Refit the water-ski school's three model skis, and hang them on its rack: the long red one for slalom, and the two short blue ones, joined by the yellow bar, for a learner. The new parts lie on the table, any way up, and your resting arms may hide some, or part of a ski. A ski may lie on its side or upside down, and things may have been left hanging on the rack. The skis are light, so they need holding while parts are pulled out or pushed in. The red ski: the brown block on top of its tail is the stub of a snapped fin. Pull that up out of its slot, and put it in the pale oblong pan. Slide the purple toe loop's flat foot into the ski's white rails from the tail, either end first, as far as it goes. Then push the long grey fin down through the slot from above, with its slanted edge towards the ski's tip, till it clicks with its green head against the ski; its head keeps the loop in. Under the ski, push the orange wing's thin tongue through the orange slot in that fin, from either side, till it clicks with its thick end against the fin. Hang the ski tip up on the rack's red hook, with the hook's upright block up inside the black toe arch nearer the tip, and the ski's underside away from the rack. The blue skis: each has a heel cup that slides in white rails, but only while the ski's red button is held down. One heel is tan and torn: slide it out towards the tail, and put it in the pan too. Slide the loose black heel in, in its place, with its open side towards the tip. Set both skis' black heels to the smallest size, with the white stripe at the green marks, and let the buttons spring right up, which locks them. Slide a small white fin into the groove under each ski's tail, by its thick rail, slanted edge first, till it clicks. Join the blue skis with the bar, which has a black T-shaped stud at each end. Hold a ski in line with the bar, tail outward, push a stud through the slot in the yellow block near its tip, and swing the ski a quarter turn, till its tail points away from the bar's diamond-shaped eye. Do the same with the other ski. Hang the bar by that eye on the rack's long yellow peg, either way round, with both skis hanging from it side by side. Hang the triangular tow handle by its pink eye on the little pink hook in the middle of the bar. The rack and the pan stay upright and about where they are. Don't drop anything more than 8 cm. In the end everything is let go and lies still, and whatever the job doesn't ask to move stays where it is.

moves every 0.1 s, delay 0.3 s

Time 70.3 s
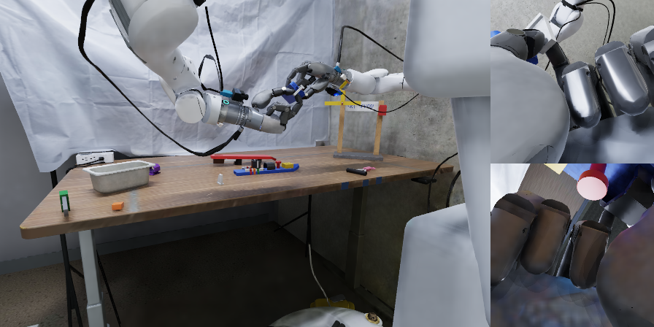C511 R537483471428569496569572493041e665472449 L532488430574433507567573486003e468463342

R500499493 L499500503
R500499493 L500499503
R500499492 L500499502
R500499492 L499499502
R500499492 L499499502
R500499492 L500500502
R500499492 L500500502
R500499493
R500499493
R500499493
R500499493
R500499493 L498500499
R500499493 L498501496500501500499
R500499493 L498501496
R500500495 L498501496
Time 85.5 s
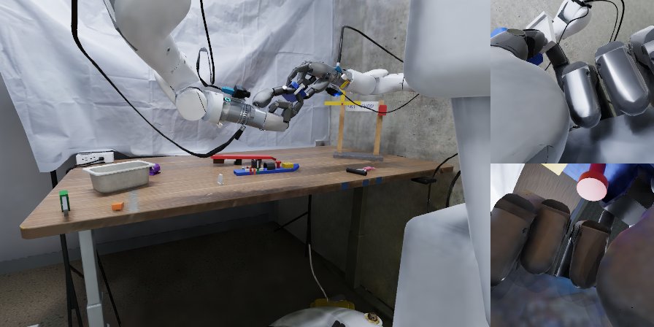C511 R537483468428569494569572494041e665472449 L532487428573433516569571485003e467458338

R500501502 L499501499
hold
hold
hold
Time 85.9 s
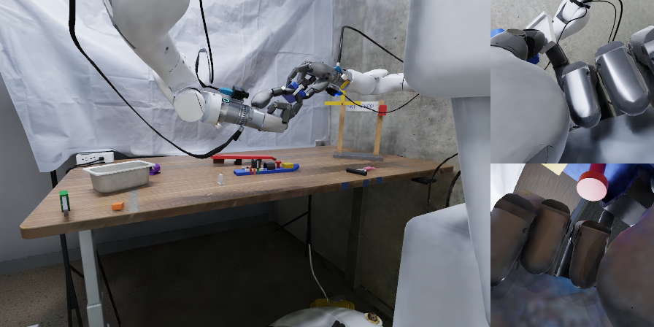C511 R537483469428569494569572494041e665472449 L531487427573433516569571485003e467458337

hold
hold
L499502500
L498504502
L499503502
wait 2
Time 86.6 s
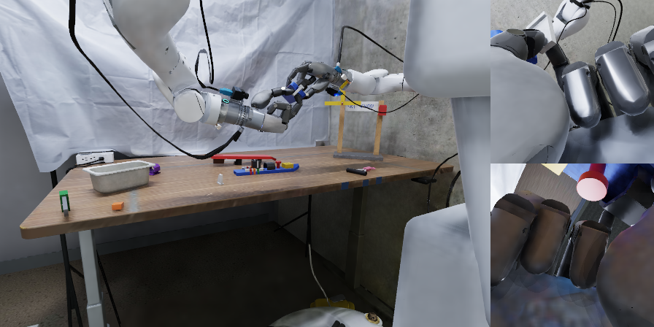C511 R537483469428569495569572494041e665472449 L531488427573433516569571484003e467458337

hold
L500500504
L500500506
L499500507
L499500507
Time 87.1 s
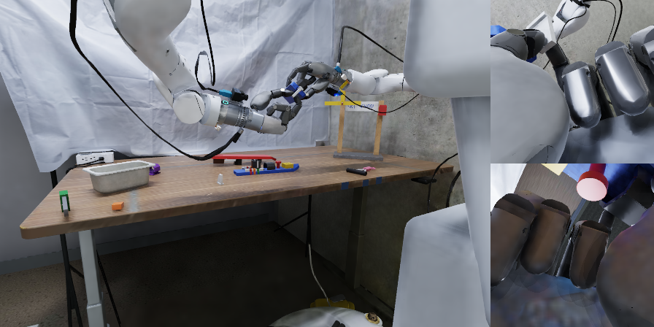C511 R537483469428569495569572494041e665472449 L531488428572433516569571484003e467459338

L500501508
L500500508
L500500505
L500500502
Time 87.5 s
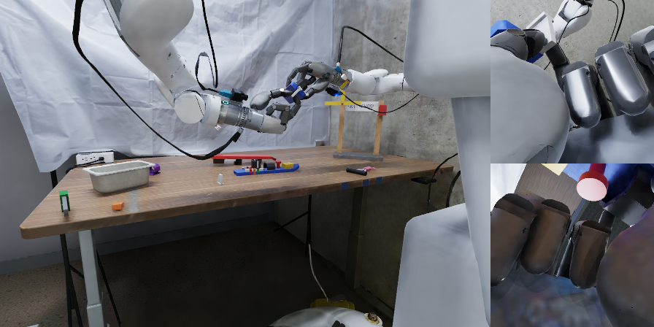C511 R537483469428569495569572494041e665472449 L531488430572433516569571484003e467461340

hold
hold
L500500505
L500501510
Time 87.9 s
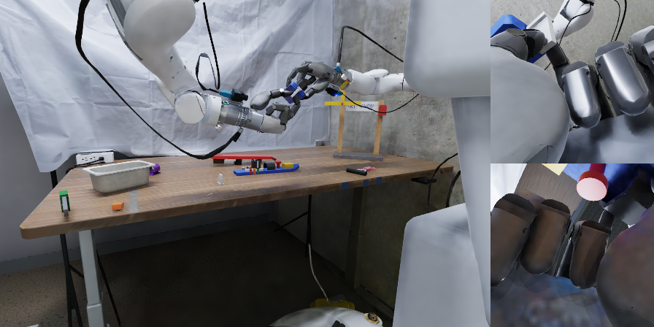C511 R537483469428569495569572494041e665472449 L531488432572433516569571484003e467462342

L500500512
L500500511
L500500508e496496510
L500500507e496494510
L500501507
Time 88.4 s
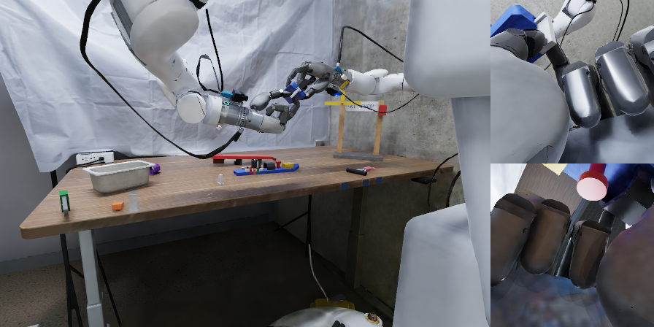C511 R537483469428569495569572494041e665472449 L531489435572433516569571484003e468463344

L499501505
L500500506
L500500507
L500500506e498497507
